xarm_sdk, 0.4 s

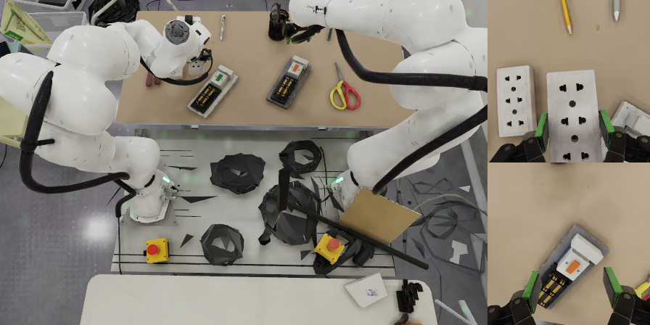R 494 -173 148, 8 7 -99, 20 -98 -5, 72. L 463 224 77, 47 3 -88, 5 -100 0, 59. Camera -315 11 987, 35 2 -94, 1 -100 -2
right.set_servo_cartesian([493.8, -172.8, 147.6, -176.9, -5.1, 11.2])
right.set_gripper_position(740)
left.set_servo_cartesian([463.0, 224.2, 76.9, -179.8, -27.9, 2.7])
left.set_gripper_position(615)

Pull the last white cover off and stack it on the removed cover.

right.set_servo_cartesian([553.1, -169.4, 169.8, -179.4, -24.3, 28.0])
right.set_gripper_position(736)
left.set_servo_cartesian([467.4, 243.8, 76.1, -179.8, -27.9, 4.7])
left.set_gripper_position(204)
